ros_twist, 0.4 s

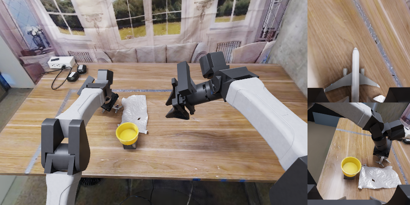R 435 -19 218, 12 86 -49, 98 -2 21, 44. L 627 238 36, 58 29 -76, 78 -46 43, 33. Camera 40 18 669, 69 2 -72, 2 -100 -1

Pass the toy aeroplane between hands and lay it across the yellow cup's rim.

right_twist: {linear: {x: 0.000, y: 0.000, z: 0.000}, angular: {x: 0.00, y: 0.00, z: 0.00}}
right_gripper: {position: 0.044}
left_twist: {linear: {x: 0.007, y: 0.000, z: -0.024}, angular: {x: 0.00, y: 0.00, z: 0.00}}
left_gripper: {position: 0.033}
